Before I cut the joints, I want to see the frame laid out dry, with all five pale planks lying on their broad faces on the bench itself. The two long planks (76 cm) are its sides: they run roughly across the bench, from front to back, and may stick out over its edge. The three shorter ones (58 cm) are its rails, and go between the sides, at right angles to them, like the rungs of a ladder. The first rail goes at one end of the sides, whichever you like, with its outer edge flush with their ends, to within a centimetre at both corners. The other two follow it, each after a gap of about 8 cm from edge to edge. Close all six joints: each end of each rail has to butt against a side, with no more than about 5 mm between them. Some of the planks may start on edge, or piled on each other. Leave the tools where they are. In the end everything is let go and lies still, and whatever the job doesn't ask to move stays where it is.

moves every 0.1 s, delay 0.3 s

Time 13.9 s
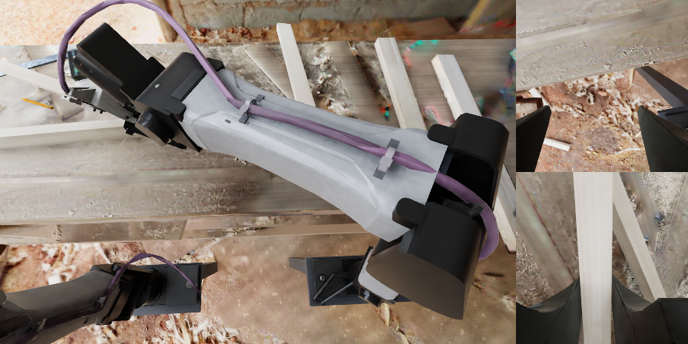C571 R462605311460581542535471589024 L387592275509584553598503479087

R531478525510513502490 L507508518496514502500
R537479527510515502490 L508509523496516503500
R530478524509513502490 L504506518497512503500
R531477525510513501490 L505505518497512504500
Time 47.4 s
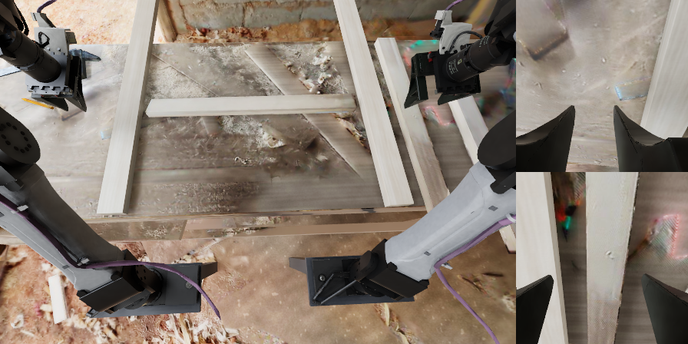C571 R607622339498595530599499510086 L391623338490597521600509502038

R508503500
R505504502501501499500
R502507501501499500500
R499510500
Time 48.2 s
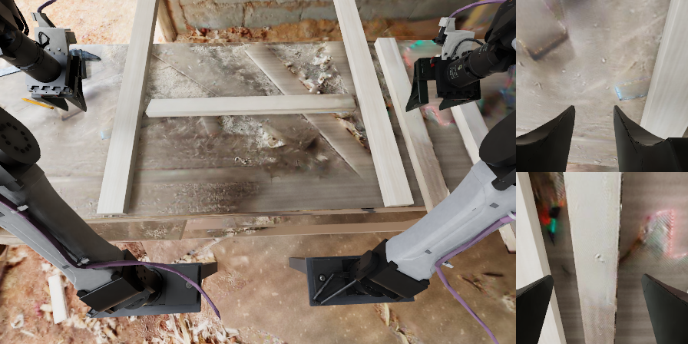C571 R610626339499595530600499505086 L391623338490597521600509502038

R499503500
R499503500
R499503500
R499503500
R499503500
R499503500
R499503499
R499502499
hold
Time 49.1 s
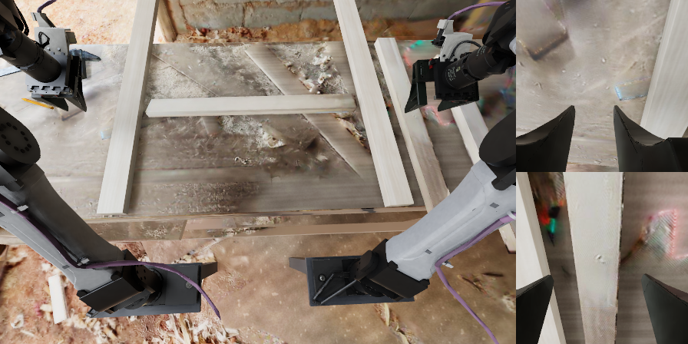C571 R610627339499596530600499505086 L391623338490597521600509502038

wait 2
R499510501500498501500
R499518501
R498518499
R498518498
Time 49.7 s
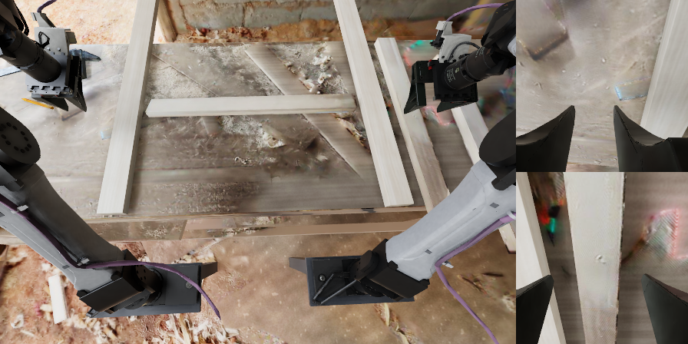C571 R610627338499596529600500505086 L391623338490597521600509502038

R499514500
R499513500
R499512499
R499508499
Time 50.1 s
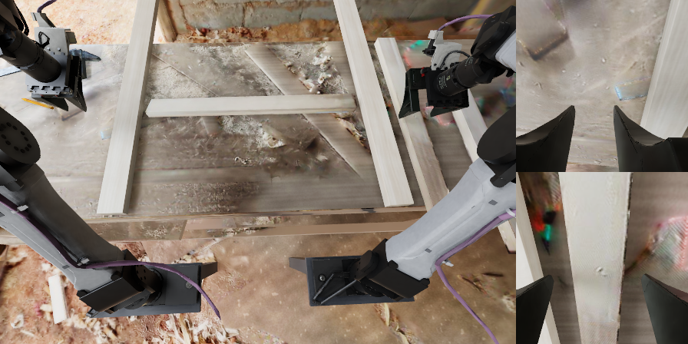C571 R610633339498596529600500506086 L391623338490597521600509502038

R499507500
R500507500
R499508500
R499509499
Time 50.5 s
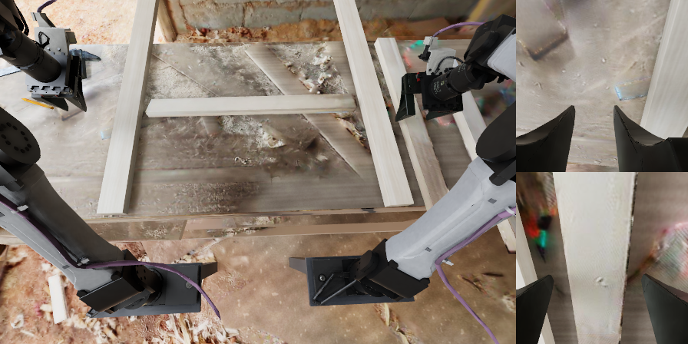C571 R609637339498596529600500506086 L391623338490597521600509502038

R499506499
R500503499
hold
hold
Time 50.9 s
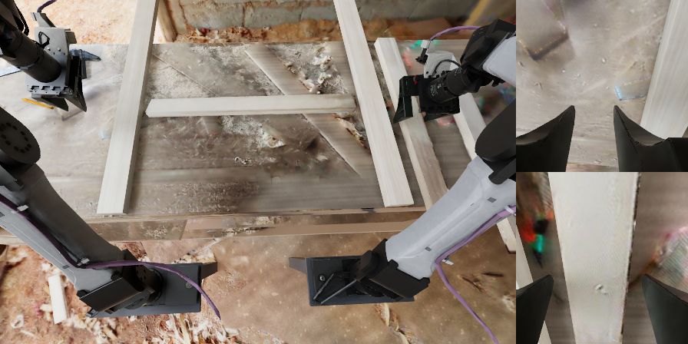C571 R610639339498596529600500506086 L391623338490597521600509502038

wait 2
R500500500500500500460
R500500500500500500460
R500500500500501500460
R500500500500501500460
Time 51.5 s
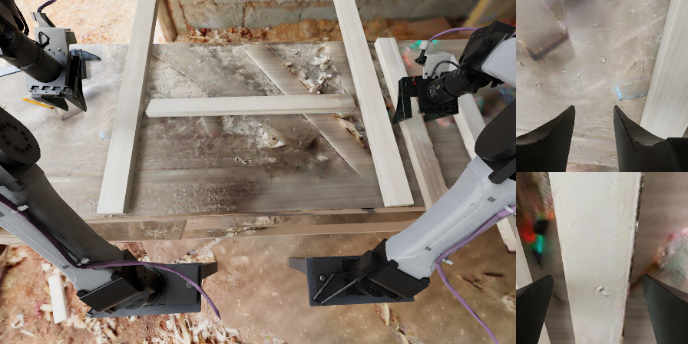C571 R609640339498596529600500507077 L391623338490597521600509502038

R500500499500501500460
R500500499500500500460
R502486503502500499490
R504472507505501498490
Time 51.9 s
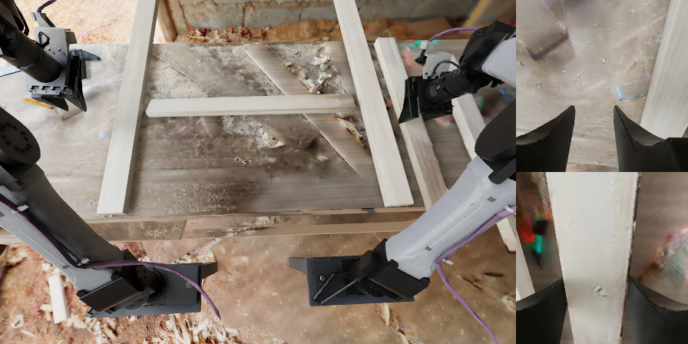C571 R609640339498596529600500507052 L391623338490597521600509502038

R506452512509501496490
R508432516512500494490
R508422517513500493490
R509426518514500492490
R508422517515500492490
R507431515514500492490
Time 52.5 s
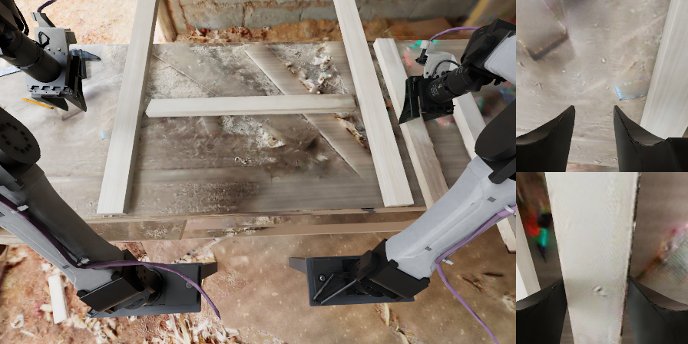C571 R609638337496596527600502507052 L391623338490597521600509502038

R495436507512495493490
R484440501511491494490
R473446493509487495490
R462455489509484496490
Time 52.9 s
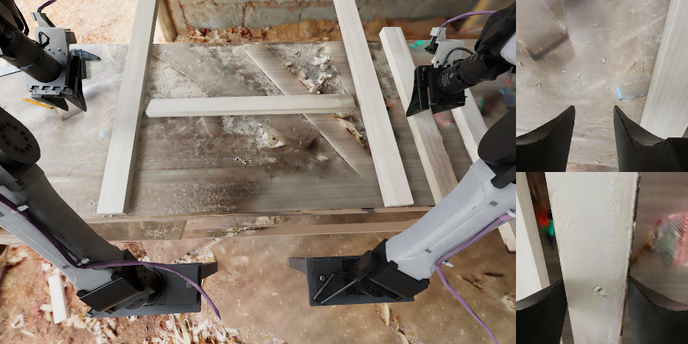C571 R609630338497596529600501507052 L391623338490597521600509502038

R456464488508482497490
R469468494508486497490
R472468497510486497490
R470467495511486496490
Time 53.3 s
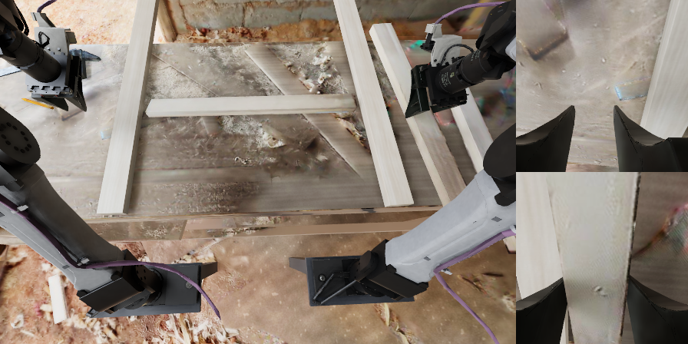C571 R601625333495596528598500518052 L391623338490597521600509502038

R463466490510484497490
R470465497510487497490
R470467498511486498490
R468470493510486498490
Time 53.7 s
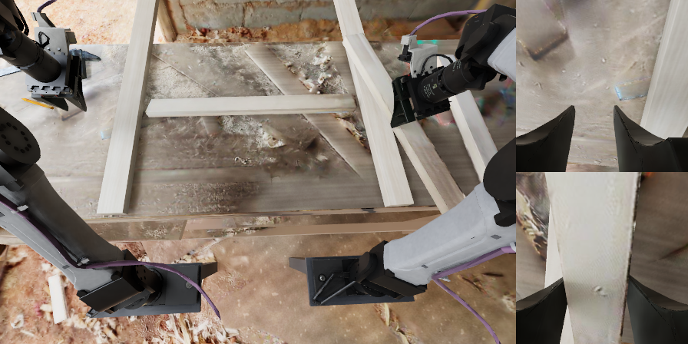C571 R591625327490596526595501532052 L391623338490597521600509502038

R461472488509484498490
R470471495510487498490
R470472495510487499490
R468473492510486499490
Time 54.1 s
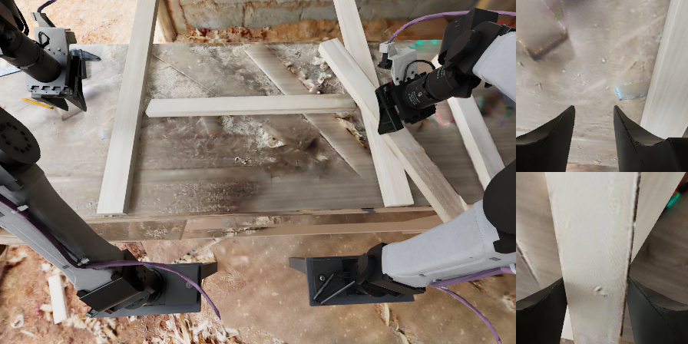C571 R581624323486596525589501545052 L391623338490597521600509502038

R461475488509484499490
R470474495510487499490
R470475494510487500490
R467476491509487500490
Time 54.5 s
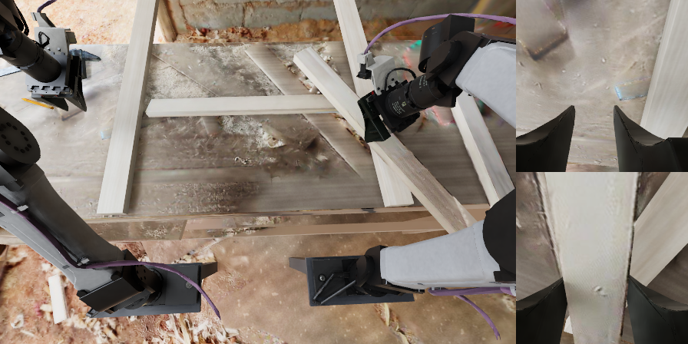C571 R571623318483596523582501557052 L391623338490597521600509502038

R460477486508484500490
R470477493508488500490
R471478491508488501490
R468479488507488501490
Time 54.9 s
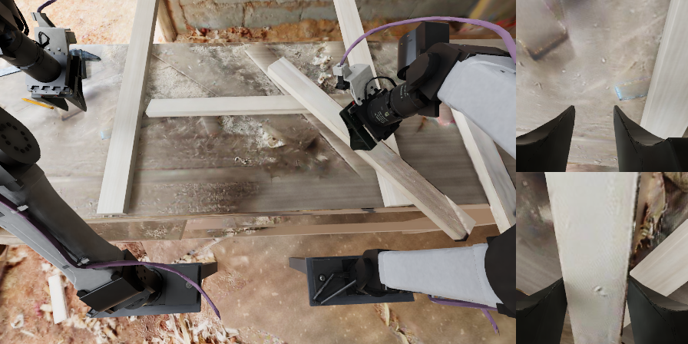C571 R560622313479595522573500569052 L391623338490597521600509502038

R460479483507485501490
R469479489507488501490
R470479488507489501490
R468480487507489502490
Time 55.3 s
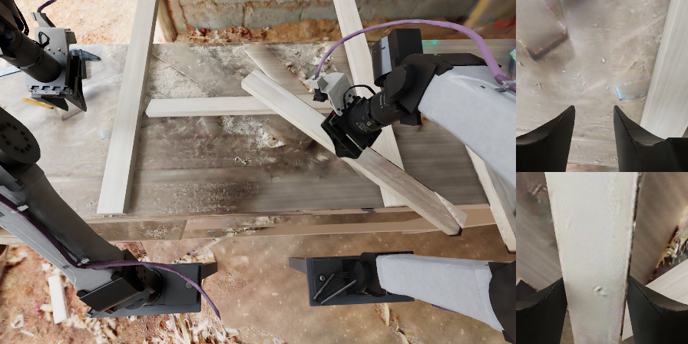C571 R550622309476595519562500579052 L391623338490597521600509502038

R461479483507487502490
R470479488507491502490
R469478490506492503490
R466478490506491503490
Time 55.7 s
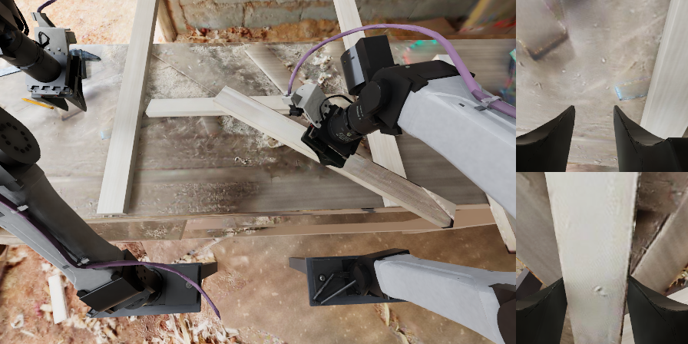C571 R539621303473595516549500587052 L391623338490597521600509502038

R459477488506489503490
R470477494506493503490
R471479494506493503490
R467480492505492502490
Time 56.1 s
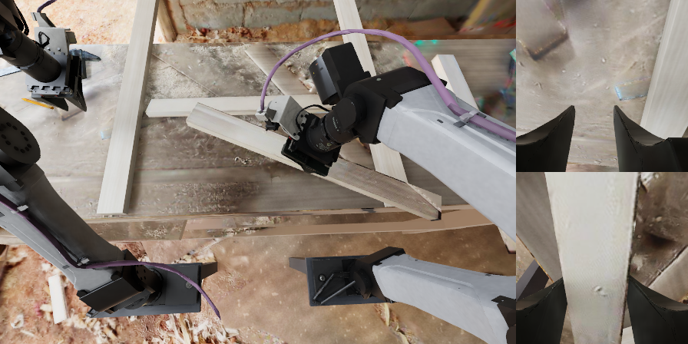C571 R528620299470595512536500593052 L391623338490597521600509502038

R458481487504489502490
R466481493504492503490
R467481494504493504490
R463479492505492504490
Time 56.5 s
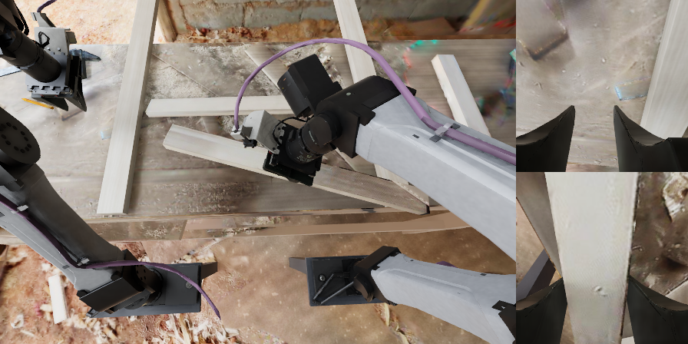C571 R519620293470595507524500597052 L391623338490597521600509502038

R457478489505490504490
R466478494505493505490
R475484496504495504490
R480490495503496502490
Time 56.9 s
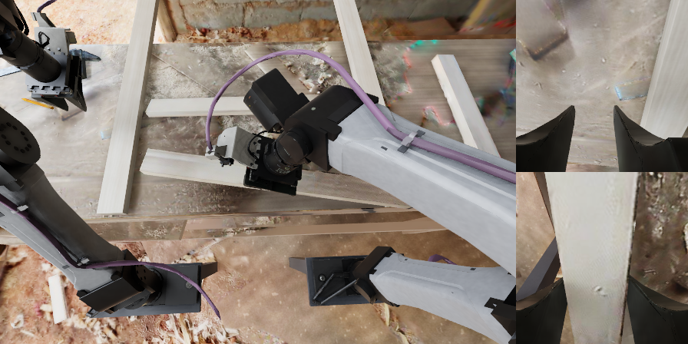C571 R510621287470595502512502599052 L391623338490597521600509502038

R480493494502496502490
R481492495503496502490
R484489500504498504490
R487490503504499504490
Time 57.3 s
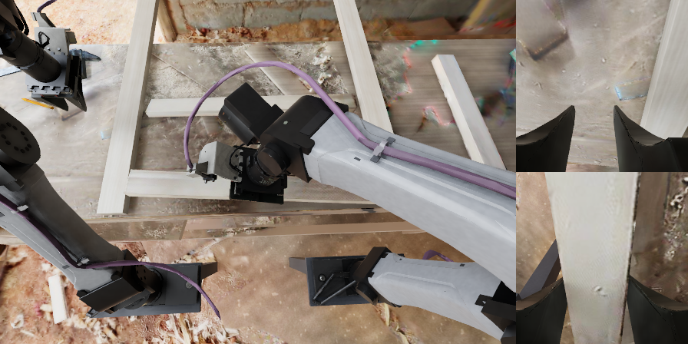C571 R504622283472596498503503600052 L391623338490597521600509502038

R490492505504500503490
R493495504504500502490
R494496503504500502490
R495498503504500502490
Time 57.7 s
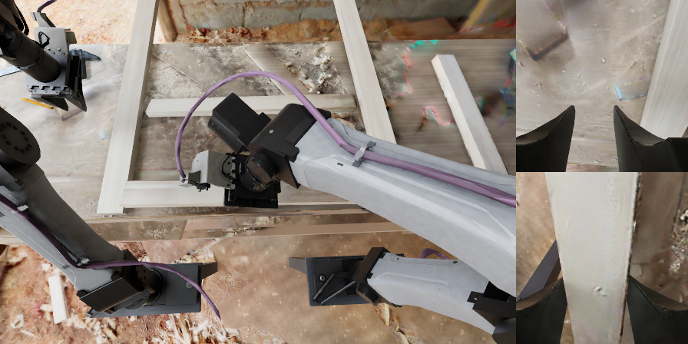C571 R502624281472596496499504600052 L391623338490597521600509502038

R497499502503500501490
R497497502503500501490
R496493502503500502490
R495491503504500503490
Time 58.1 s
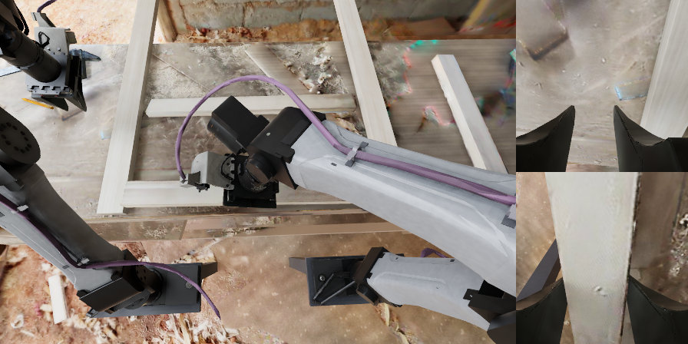C571 R501626282472596497499503600052 L391623338490597521600509502038

R494490504504500503490
R495490503503500502490
R495489503503500502490
R495489503504500503490
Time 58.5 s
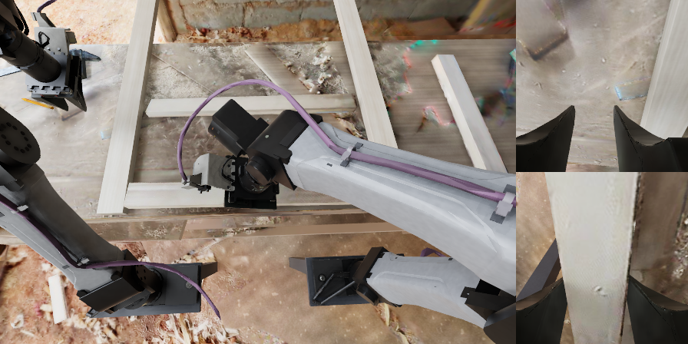C571 R502627281473596496499504600052 L391623338490597521600509502038

R494489503504500503490
R495489503504500503490
R495488503504500503490
R495488503504500503490
R494488503504500503490
R494488503504500503490
R492497505505500504490
R489506506506500505490
R491513505505500504490
R495514502504500501490
R496510501503500501490
R495505502503500501490
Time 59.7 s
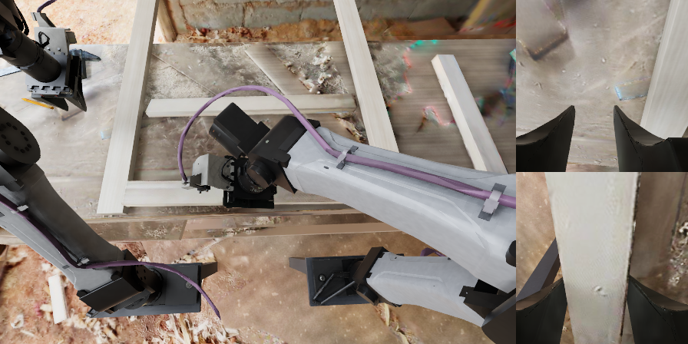C571 R500630283470595499499501600052 L391623338490597521600509502038

R494501503503500502490
R494500503504500502490
R494497503504500502490
R496496502502500502490
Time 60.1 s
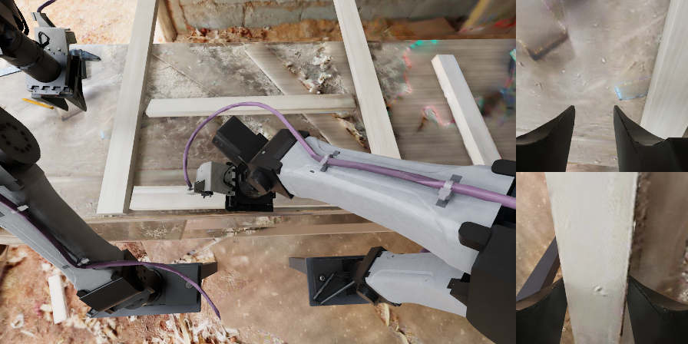C571 R500637282471596498499501600052 L391623338490597521600509502038

R496496502502500501490
R497497501501500501490
R498499501
R499498500
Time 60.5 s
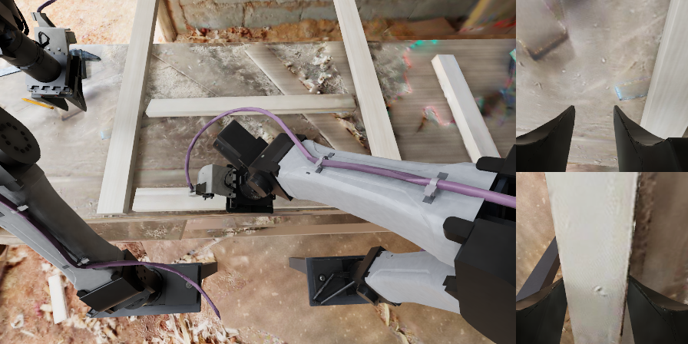C571 R501639282471596498498501600052 L391623338490597521600509502038

R499497500
R499497500
R499497500
R498497500
R498497500
R499497500
R499497500
R499497500
R499497500
R499497500
R499497500
R499497500
R499497500500500500535
R499497500500500500535
R499497500500500500529
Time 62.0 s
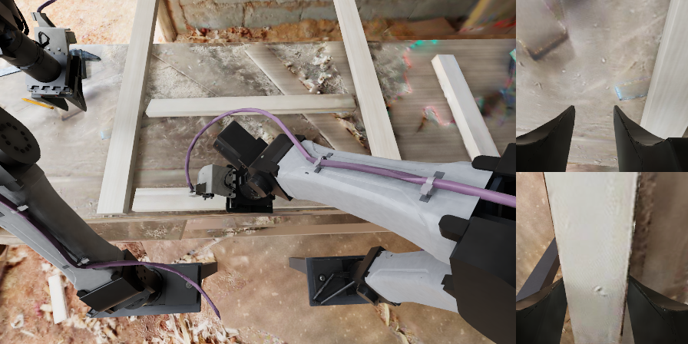C571 R500640282471596499498501600052 L391623338490597521600509502038

R499497501
R499497500
R499497501
R499497500
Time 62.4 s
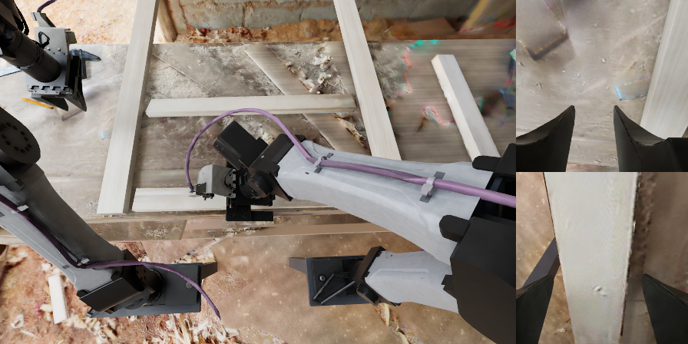C571 R500640282471596499498501600086 L391623338490597521600509502038

R495483504502500503500
R491469507504500505500
R487455510506500507500
R483446515508501510500
R496453513506503507500
R510463510503505503500
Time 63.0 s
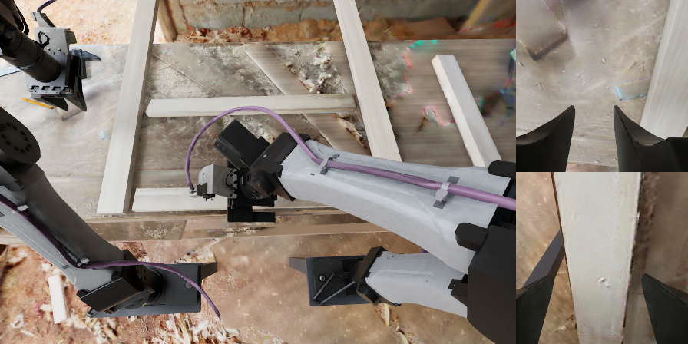C571 R501636281471596499498501600086 L391623338490597521600509502038

R524479510501507501500
R532489514501510501500
R539496512501510500500
R531501504499506499500
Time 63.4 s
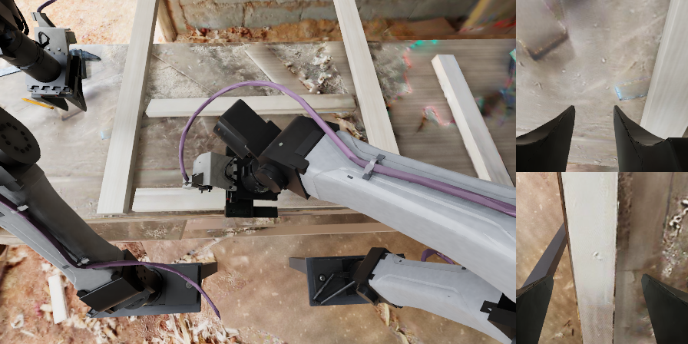C571 R502624283467594503501497600086 L391623338490597521600509502038

R531501505499506499500
R534499508500507500500
R542499510500510500500
R531498508500507500500
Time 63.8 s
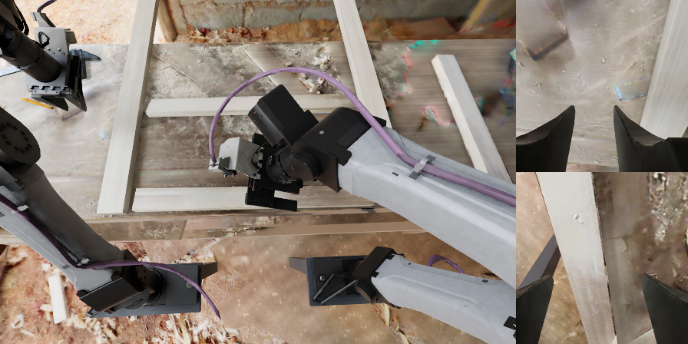C571 R512623287467594508512496599086 L391623338490597521600509502038

R530497509500506500500
R533496511500507501500
R540494514501509501500
R529495510502506501500
